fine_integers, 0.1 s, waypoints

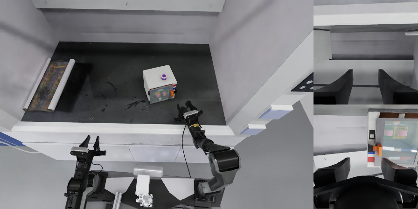R 414 -171 102, 94 35 -1, -35 94 -1, 60. L 187 294 102, 99 -1 -14, 1 100 1, 41. Camera -86 -37 940, 51 2 -86, 6 -100 1
41386,-17084,10168,-2930,15575,2720,5958,18717,29444,10243,188,17102,-6,4060

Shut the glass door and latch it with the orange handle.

41361,-17600,10257,-2639,15533,2702,5997,18733,29452,10337,180,17049,-60,4110
